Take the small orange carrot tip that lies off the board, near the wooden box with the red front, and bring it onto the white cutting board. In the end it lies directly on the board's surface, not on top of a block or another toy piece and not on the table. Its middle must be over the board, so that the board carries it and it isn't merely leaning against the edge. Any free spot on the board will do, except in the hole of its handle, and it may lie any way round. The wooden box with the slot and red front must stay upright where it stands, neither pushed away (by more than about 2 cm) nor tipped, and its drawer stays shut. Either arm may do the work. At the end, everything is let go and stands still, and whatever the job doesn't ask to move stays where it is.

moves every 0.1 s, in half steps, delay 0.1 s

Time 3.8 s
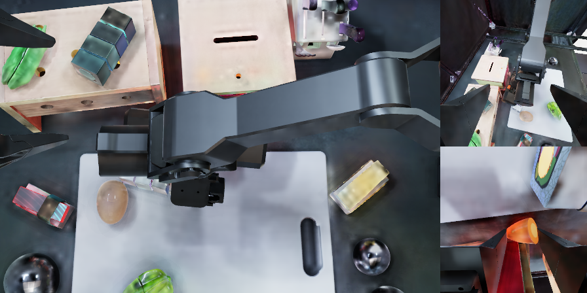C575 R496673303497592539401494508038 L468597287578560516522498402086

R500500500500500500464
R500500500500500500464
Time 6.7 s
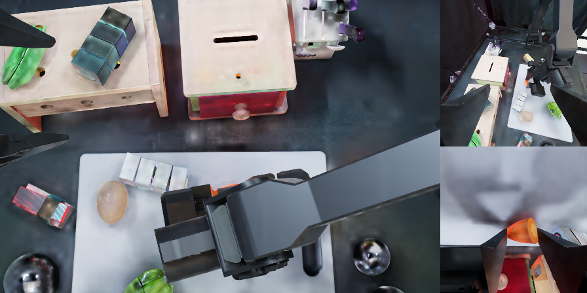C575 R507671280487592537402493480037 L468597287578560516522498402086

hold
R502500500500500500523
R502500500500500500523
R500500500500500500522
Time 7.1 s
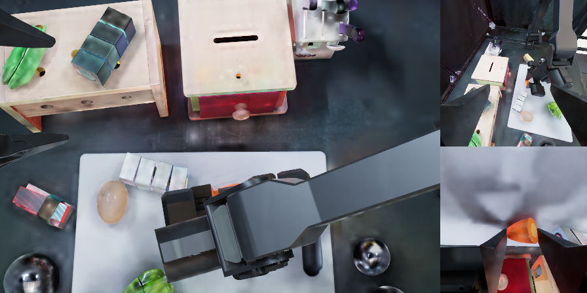C575 R507671280487592537402494480056 L468597287578560516522498402086

hold
hold
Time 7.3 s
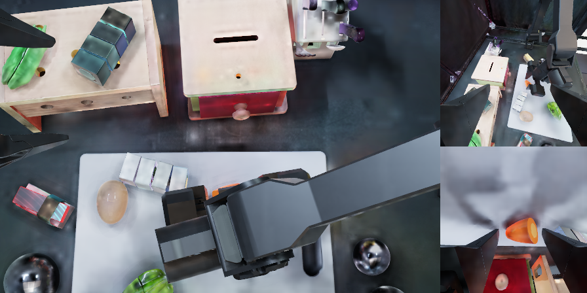C575 R507671280487592537402494480059 L468597287578560516522498402086

hold
hold
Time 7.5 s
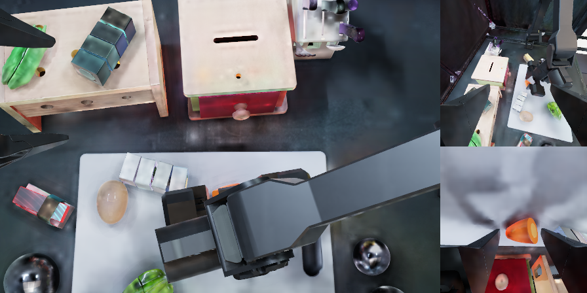C575 R507671280487592537402494480059 L468597287578560516522498402086

hold
R503480492500496502500
R505460484500494504500
R506422472495490520500
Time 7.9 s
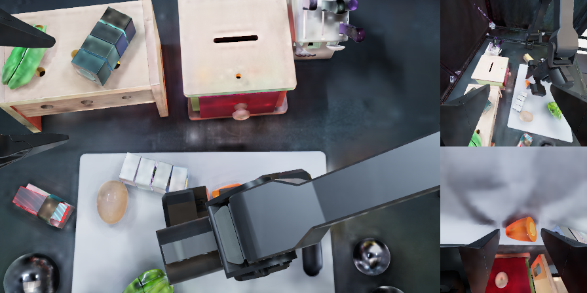C575 R507668279484592536403492478059 L468597287578560516522498402086

R508398468488490535500
R506408474485492541500
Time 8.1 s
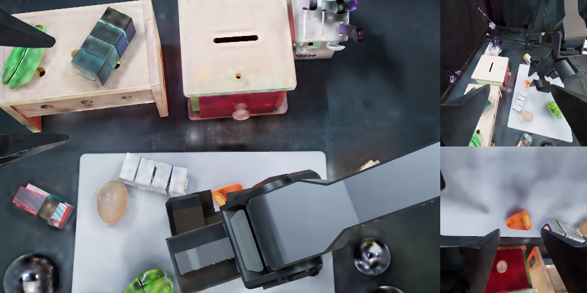C575 R508658275473591532405481475059 L468597287578560516522498402086

R505432484487494537500
R502466494493498522500
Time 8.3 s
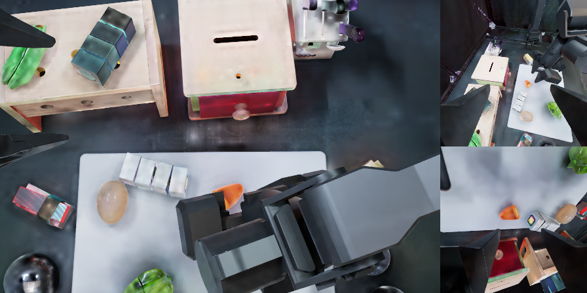C575 R508651274461588527409467474059 L468597287578560516522498402086

R500488498498500506500
hold
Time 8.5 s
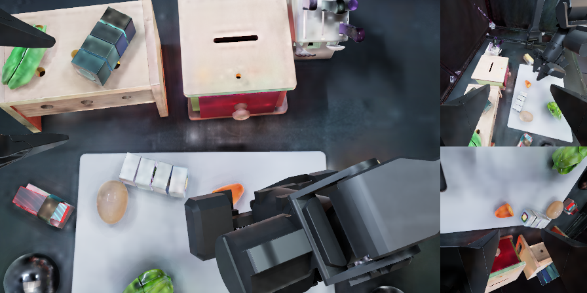C575 R508649273458587526410464474059 L468597287578560516522498402086

hold
hold
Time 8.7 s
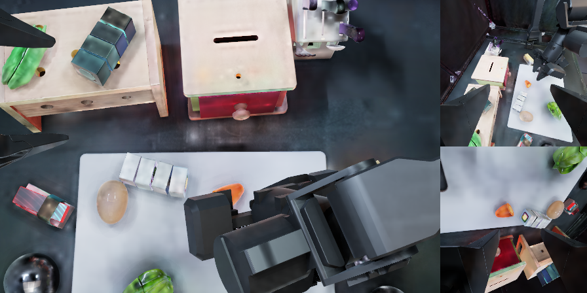C575 R508649273458587526410464474059 L468597287578560516522498402086

hold
hold
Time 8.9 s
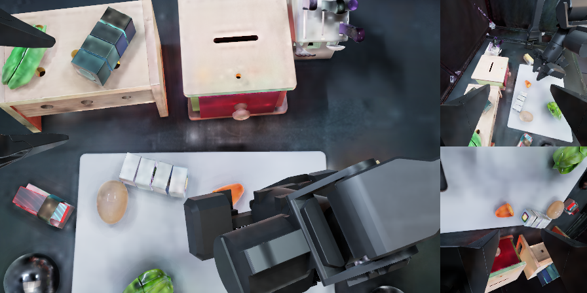C575 R508649273458587526410464474059 L468597287578560516522498402086

hold
hold
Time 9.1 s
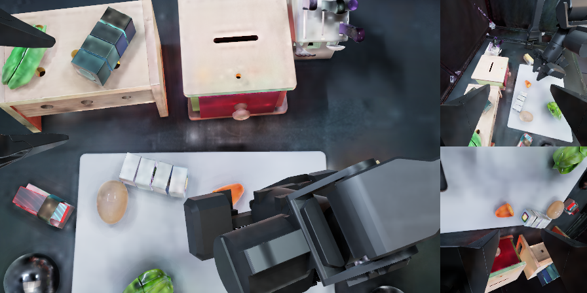C575 R508649273458587526410464474059 L468597287578560516522498402086

hold
hold
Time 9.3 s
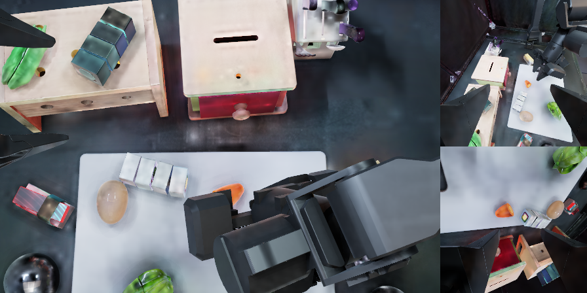C575 R508649273458587526410464474059 L468597287578560516522498402086

hold
hold
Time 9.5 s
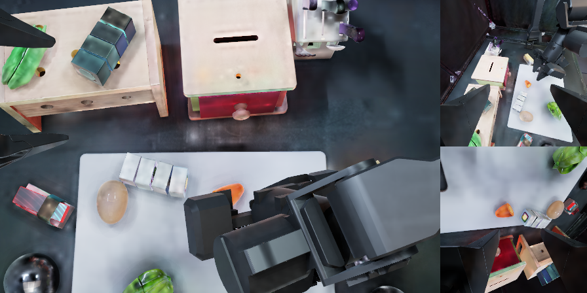C575 R508649273458587526410464475059 L468597287578560516522498402086

hold
hold
